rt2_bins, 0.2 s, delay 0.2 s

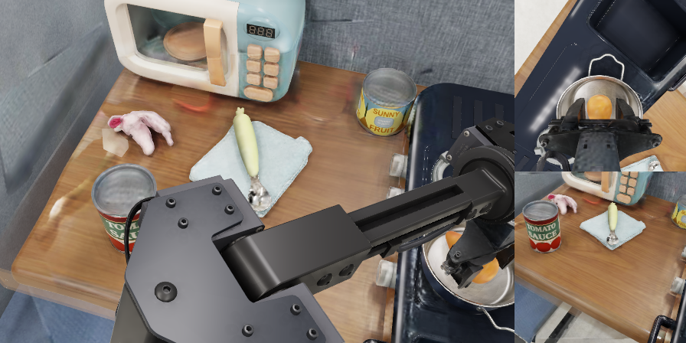R 283 -229 97, -1 2 -100, -72 69 2, 39. Camera -5 -120 576, 53 20 -82, 35 -94 0

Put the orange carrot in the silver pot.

0 128 130 140 128 128 128 54
